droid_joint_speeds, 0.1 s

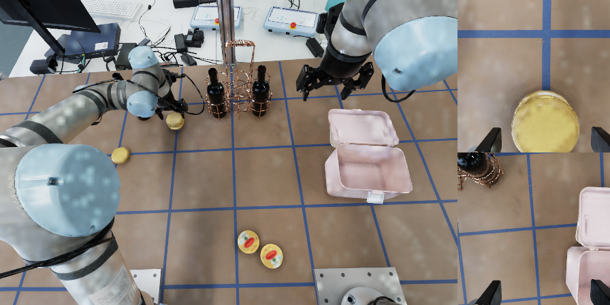R joints 91 -89 89 -95 -93 5, 525 -236 345, 6 -5 -100, -6 -100 5, 88. L joints -90 -127 -85 -57 90 -1, 688 249 48, 0 0 -100, 1 -100 0, 88. Camera 183 -16 789, 41 4 -91, -2 -100 -5

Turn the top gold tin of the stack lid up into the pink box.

[0.00, 0.00, 0.00, 0.00, 0.00, 0.00, 0.00, 0.00, -0.02, -0.01, 0.03, 0.00, 0.00, 0.00]
